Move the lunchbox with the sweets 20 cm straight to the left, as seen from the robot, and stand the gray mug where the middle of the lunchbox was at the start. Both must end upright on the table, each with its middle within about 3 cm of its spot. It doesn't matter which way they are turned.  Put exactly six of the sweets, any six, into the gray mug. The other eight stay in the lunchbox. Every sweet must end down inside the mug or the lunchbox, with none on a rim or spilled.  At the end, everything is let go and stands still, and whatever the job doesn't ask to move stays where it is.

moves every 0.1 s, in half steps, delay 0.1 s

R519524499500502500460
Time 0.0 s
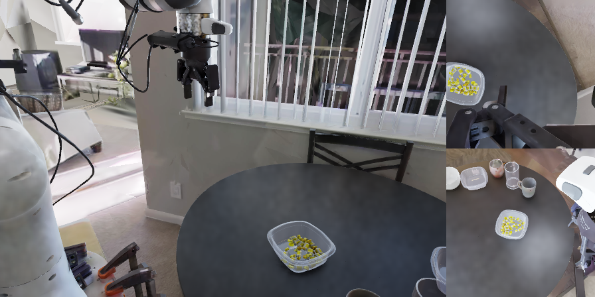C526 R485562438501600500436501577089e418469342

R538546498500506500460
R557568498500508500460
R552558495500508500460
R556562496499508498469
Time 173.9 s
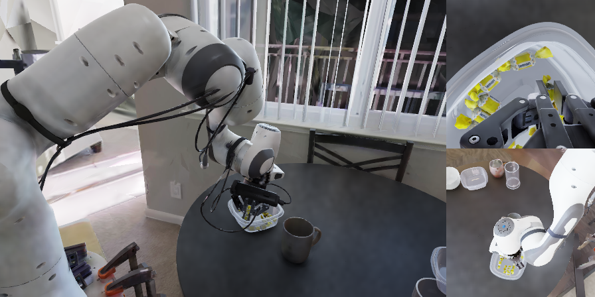C526 R524667454486599505406485530014e488522378

R507368478497514497490
R488336481492524497490
R490326461489538493490
R496328439486546492490
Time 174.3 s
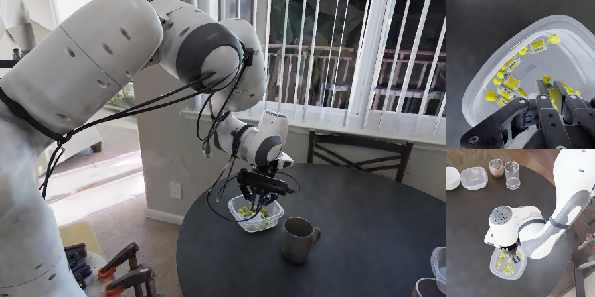C526 R531653453490599507407489535014e485514374

R509370415486546492490
R520410400486544492490
R526444394487542494490
R511470417491532499490
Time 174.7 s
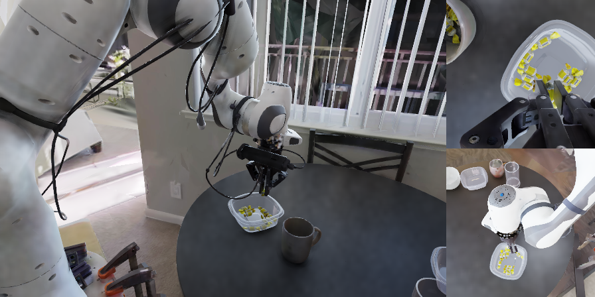C526 R537634446498600504415497553013e478500370

R513482422494524500490
R518488425496520501490
R529488418496520501490
R521488432498516501490
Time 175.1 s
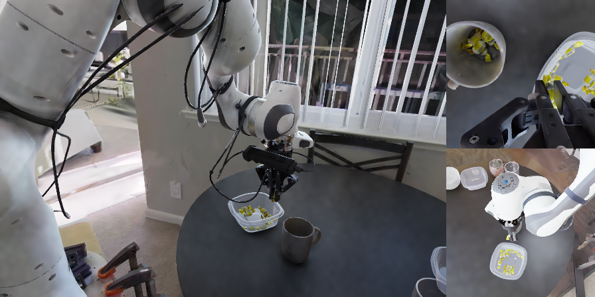C526 R543633435501600500421500562013e477497368

R523488431499512503490
R527490430501508502490
R535490423
R525490437
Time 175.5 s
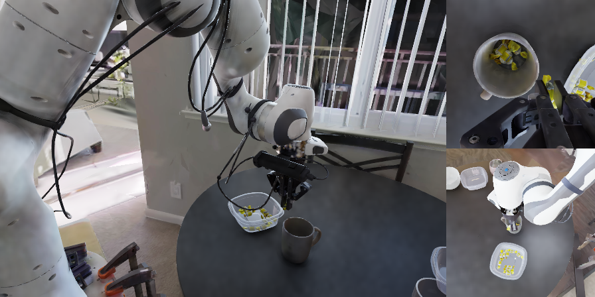C526 R550633425502600499425502566013e478497365

R519516450
R514540465
R511558472
R504552483
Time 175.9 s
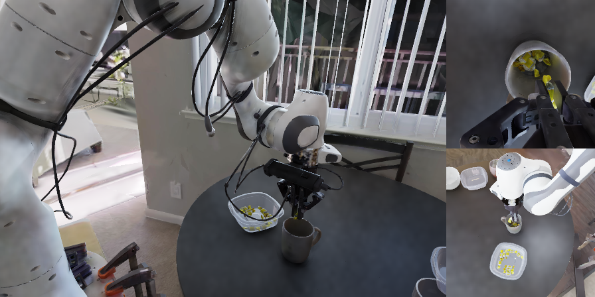C526 R556635417502600498425502566013e480498362

R503550492
R502544499
R501540504
R501538502
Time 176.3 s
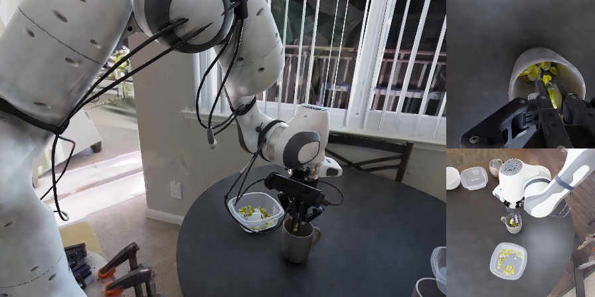C526 R556643415501600499425501566013e484502363

R503534501
R503528501
R503524501
R503520501
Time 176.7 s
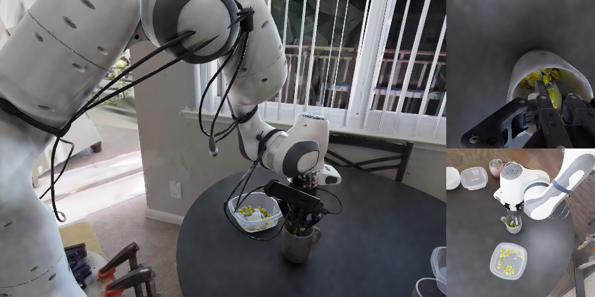C526 R556649415500600500425500567013e486505363

R503520501
R503520501
R503514501
R502510499
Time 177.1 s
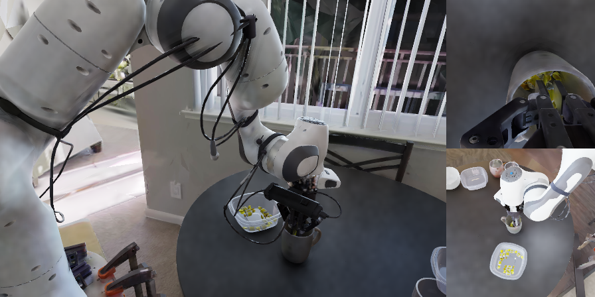C526 R556651415500600500426500567013e487507364

R502504499
hold
hold
hold
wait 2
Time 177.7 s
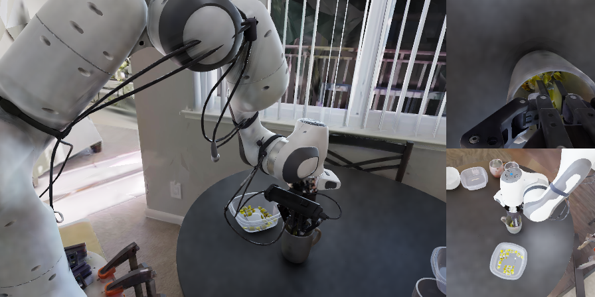C526 R556652415500600500425500567013e487507364

R500480500498500501514
R500458500498500501511
R495418504499500503511
R487382505
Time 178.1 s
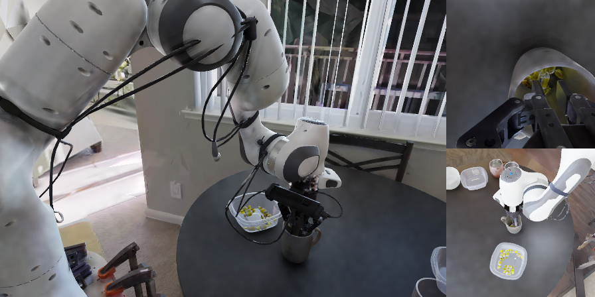C526 R557650416501600500425501566023e486507364

R466388528500492504500
R446410548500484504500
R427442562500480506500
R433470543498484507500
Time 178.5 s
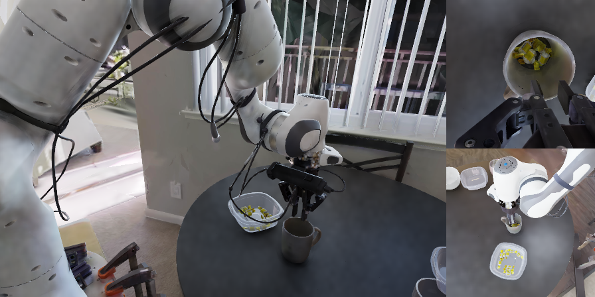C526 R557636422503600500422502562024e482501364

R433486545498484507500
R436494546498480505500
R433496555498478505500
R444496543498482505500
